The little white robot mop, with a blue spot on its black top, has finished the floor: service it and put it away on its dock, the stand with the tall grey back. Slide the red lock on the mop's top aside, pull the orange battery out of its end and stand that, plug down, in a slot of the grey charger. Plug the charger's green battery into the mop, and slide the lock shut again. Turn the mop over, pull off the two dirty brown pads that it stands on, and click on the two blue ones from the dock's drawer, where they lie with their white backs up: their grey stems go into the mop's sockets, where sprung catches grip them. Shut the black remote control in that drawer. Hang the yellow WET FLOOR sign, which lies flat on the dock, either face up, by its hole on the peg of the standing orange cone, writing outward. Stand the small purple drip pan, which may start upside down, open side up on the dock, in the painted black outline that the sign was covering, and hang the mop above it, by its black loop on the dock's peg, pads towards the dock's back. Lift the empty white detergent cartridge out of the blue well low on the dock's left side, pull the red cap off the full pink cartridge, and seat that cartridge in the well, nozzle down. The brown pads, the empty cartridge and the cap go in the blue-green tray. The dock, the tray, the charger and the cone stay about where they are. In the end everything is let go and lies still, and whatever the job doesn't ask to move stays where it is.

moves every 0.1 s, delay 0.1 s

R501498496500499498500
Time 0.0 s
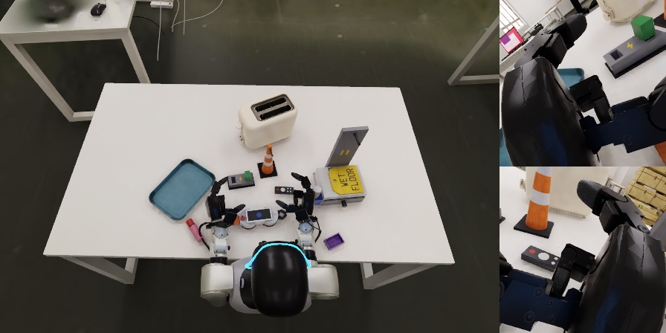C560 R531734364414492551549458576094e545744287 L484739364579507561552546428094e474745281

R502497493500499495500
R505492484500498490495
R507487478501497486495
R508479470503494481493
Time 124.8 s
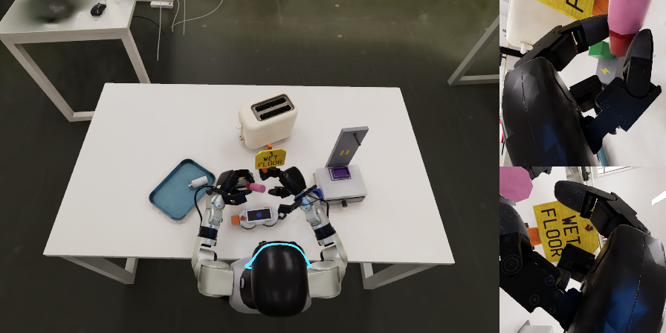C560 R515725363427566520457433561039e566733305 L499742371581559504477537410023e462738303

R496498498500499501505 L508494505
R497498499500499500505 L506494503
R497498499500499500505 L504495502
R497499498501498500505 L503495502
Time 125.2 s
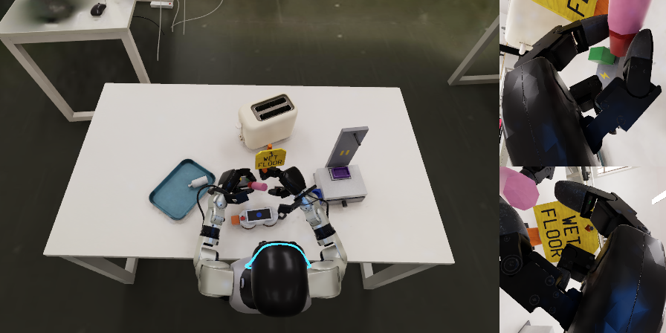C560 R515725363427566520457433561039e565733305 L500742372582557504479537410023e463738304

R497499498 L504494502
R497499498 L504494502
R497499499 L504494501
R497499499 L504494501
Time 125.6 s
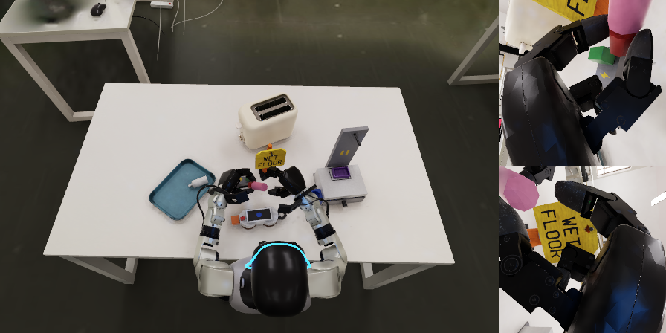C560 R515725363427566520456433560040e565733305 L500742372582557504479537409023e463738304

R497499499 L504494501
R497499498 L504494501
R497499498 L504494501
R498499498 L503495502
R498499499 L502496501
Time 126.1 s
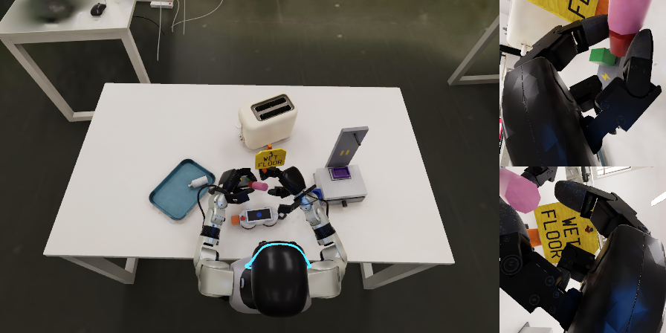C560 R515725363427566520456433560040e565733305 L501742372581558505478538410023e463738304

R498499499 L501498501
R498499499
R498499499
R498499499
R498499499
R498499499
R498499499
R498499499
R498499499
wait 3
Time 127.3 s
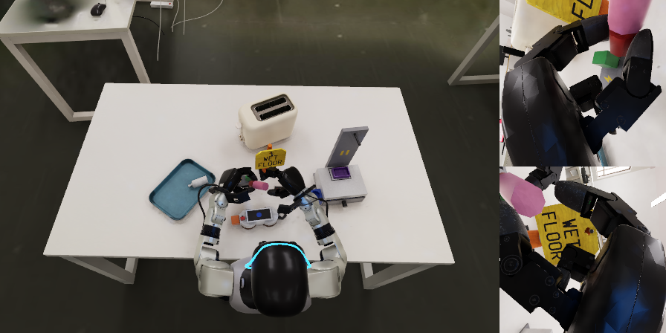C560 R515725363427565520456433560040e565733305 L501741373581558505478539411023e463738305

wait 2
R499502501500499502500
R497504501500498504500
R495508502501497505500
R495510502501497506500
R495510502501497505500
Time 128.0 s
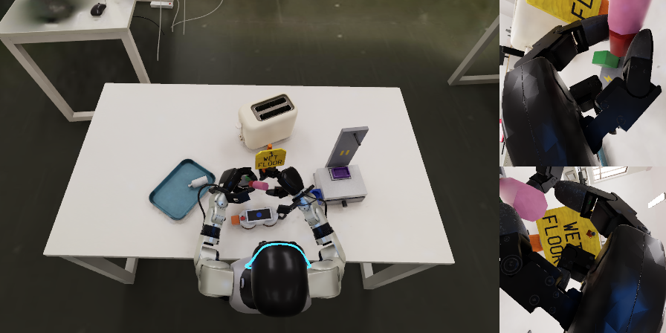C560 R513726364424562519458430558040e564733306 L501741373581558505478539411023e463738305

R497507501500498504500
R497506501
R496506502
R496506502
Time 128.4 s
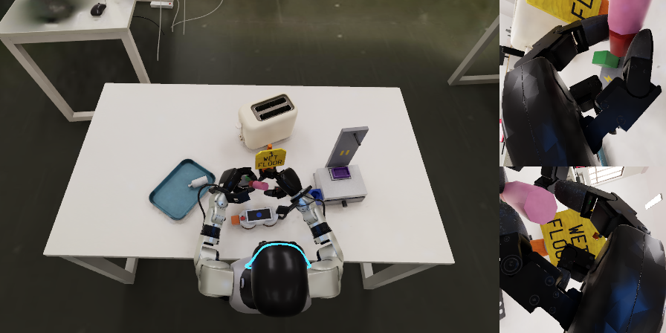C560 R512729364421559518460428557040e563733306 L501741373581558505478539411023e463738305

R497507501
R497506501
R498504500500499500460
R499502500500499500460
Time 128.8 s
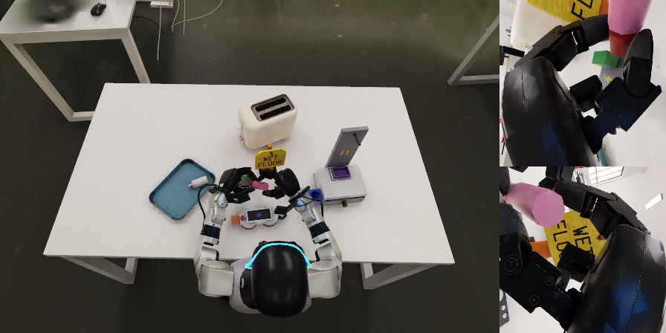C560 R511731365421559518460428557036e562734307 L501741373581558505478539411023e463738305

R500501500500499500470
R500501500500499500477
R500501499500499500477
R500501499500500500477
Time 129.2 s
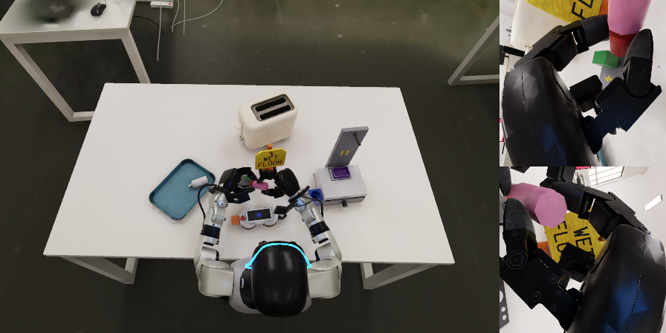C560 R511731365421559518459428556027e562733307 L501741373581558505478539411023e463738305

hold
hold
hold
hold
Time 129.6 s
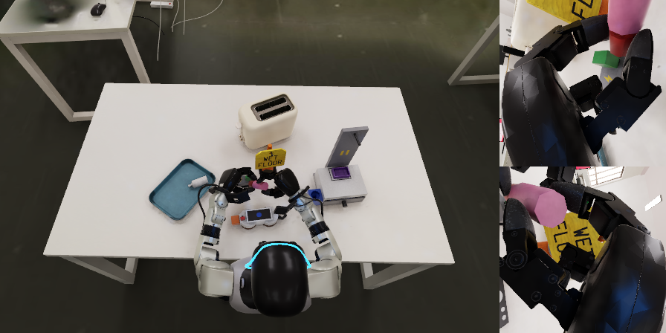C560 R511731365421559518459428556027e562733307 L501741373581558505478539411023e463738305

R501500499 L499501500
R502499499 L498503501
R503497498 L495506503
R504495497 L493508505
R503494497 L492507505
R503494497 L491506505
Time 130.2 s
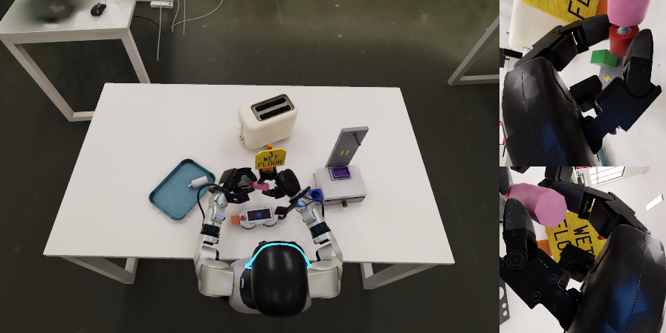C560 R511730364421559518459429556027e563734306 L500743373581559505476539411023e463737305

R504495499 L492505504
R505496499 L492505505
R505495499 L493505504
R505496500 L494504504
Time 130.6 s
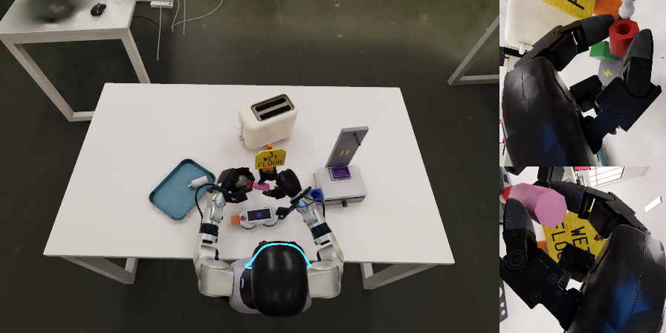C560 R512729363421559517459428556027e563734306 L499745374580559505477539411023e463737306

R504497500 L495503503
R503498501 L496501502
R503499501 L496500501
R503499501 L496499501
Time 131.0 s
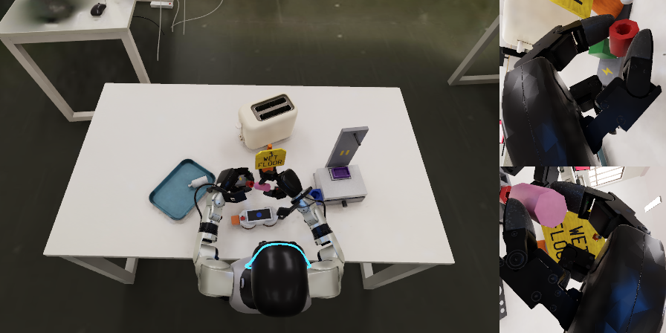C560 R512729363421559517459428556027e564734305 L498746375580559505477539411023e462736306

R502499501 L496499501
R502499501 L497500501
R502499501 L497500501
R502499501 L497500501
R502499501 L497500501
R502499501 L497500501
R502499501 L497499501
R502499501 L498499501
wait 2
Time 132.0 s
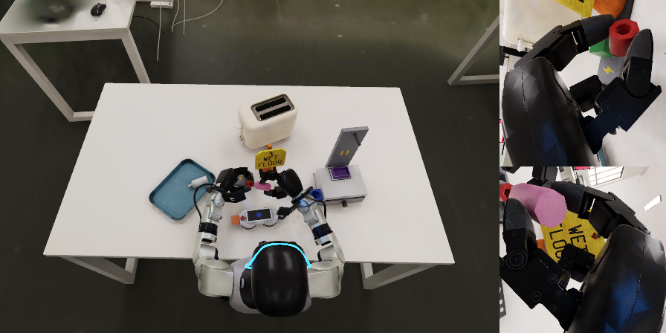C560 R513728363421559517459428556027e564734305 L498746375581559505477539411023e462736306

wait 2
R504498500498501499490 L495499498500499501490
R507494500497502498490 L492498496500498504490
R515489501494505496490 L484495490500496509490
R521485501492508494490 L479493487501495513490
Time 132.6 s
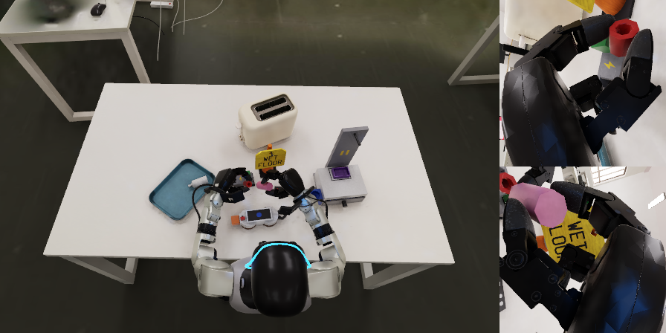C560 R515727363422561517459431559027e565733305 L495745374579560506478538410023e461736305

R530486501488511492490 L470492485502494517490
R534487502486513491490 L466491485502493520490
R537492502485514490490 L462492490502492522490
R537496502485514490490 L463494495502491522490
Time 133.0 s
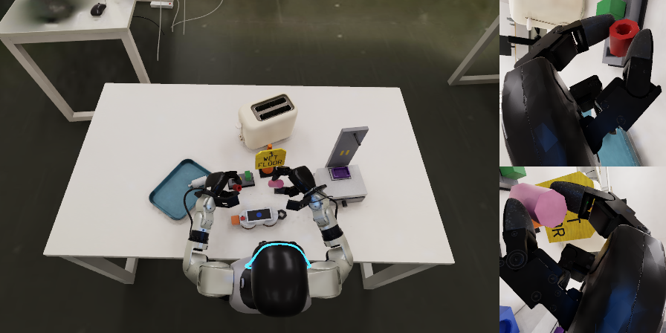C560 R525723363431571516460445573027e570731304 L485743369566575512477535409023e455736300

R539497503485514489490 L461498503503490522490
R539497503485514490490 L461501507502491522490
R539497503486514490490 L460503510502491523490
R540498503486515490490 L458503511501490523490
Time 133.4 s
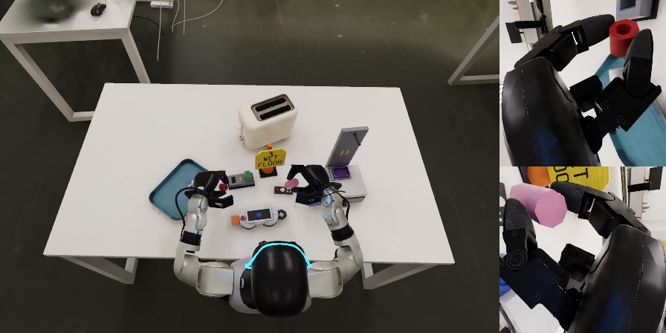C560 R538722363444582511466465587027e576726303 L472741370543588520477532408023e449733299

R540501503486515489490 L459505512501490523490
R540505503485515489490 L459505513501490523490
R538512504487514490490 L459507518502490522490
R535518504488513490490 L459508521502491522490
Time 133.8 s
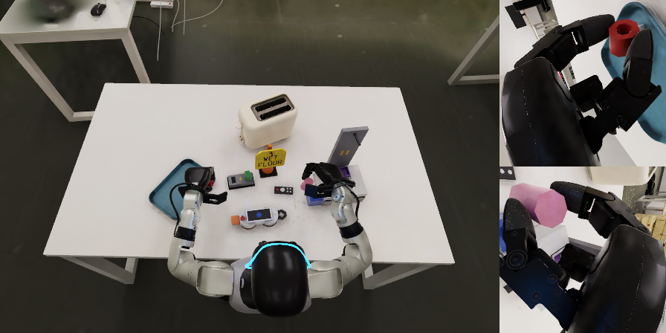C560 R550723363456590504477485596027e580720304 L459741375517595524478528406023e446729301

R525515503492510493490 L469509516500493516490
R520516503494508494490 L471509519500493515490
R516517503496506495490 L470511523501493515490
R516517503497506495490 L471511523500493515490
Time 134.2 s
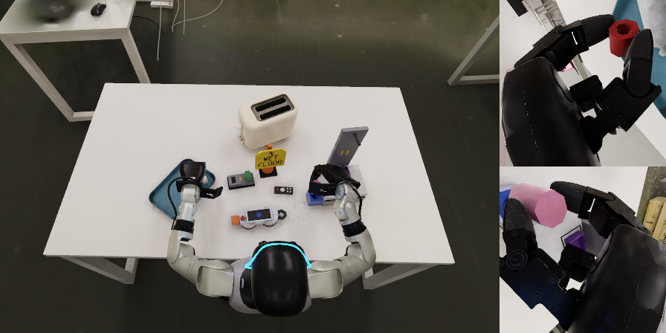C560 R556729364462592497485497599027e581718303 L450743382498596527479526406023e446725306

R512514503499504496490 L475517518499494513490
R509511503500503497490 L479516516499495511490
R506509503 L481516513499496509490
R505506503 L486511508499497507490
